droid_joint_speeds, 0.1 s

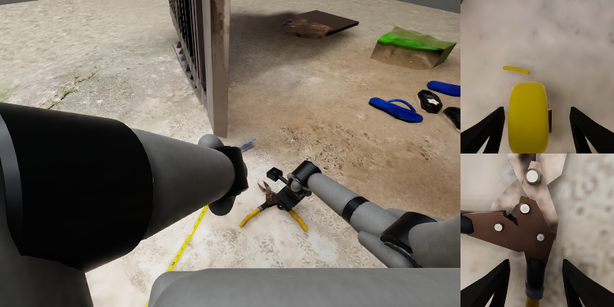R joints -15 14 -31 -70 -8 54 -28, 511 -138 23, 16 14 -98, 66 -75 0, 48. L joints -39 -37 110 -47 -122 2 -29, 541 126 36, 38 -16 -91, -36 -93 1, 61. Torso joints 12. Base. Camera 66 59 748, 69 0 -72, 0 -100 0

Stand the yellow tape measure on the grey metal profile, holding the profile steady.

[0.00, 0.00, 0.00, 0.00, 0.00, 0.00, 0.00, 0.62, 0.00, 0.08, -0.04, 0.04, 0.02, 0.02, 0.00, 0.46, 0.000, 0.000, 0.000, 0.00]
